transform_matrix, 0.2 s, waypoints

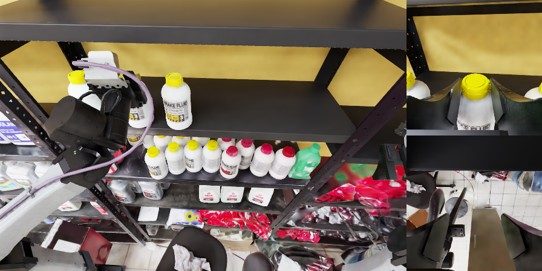R 275 -563 195, 46 1 -89, 1 -100 -1, 87. L 368 222 460, 93 9 35, 10 -99 -1, 47. Camera -49 9 703, 68 3 -74, 5 -100 0
right matrix: 0.888 0.008 0.459 0.275 0.003 -1.000 0.011 -0.563 0.459 -0.008 -0.888 0.195; gripper: 0.087
left matrix: -0.351 0.101 0.931 0.368 -0.045 -0.995 0.091 0.222 0.935 -0.010 0.353 0.460; gripper: 0.047

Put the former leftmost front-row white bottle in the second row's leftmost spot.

right matrix: 0.888 0.007 0.459 0.275 0.003 -1.000 0.011 -0.563 0.459 -0.009 -0.888 0.195
left matrix: -0.343 0.101 0.934 0.369 -0.051 -0.995 0.089 0.221 0.938 -0.018 0.347 0.471; gripper: 0.002
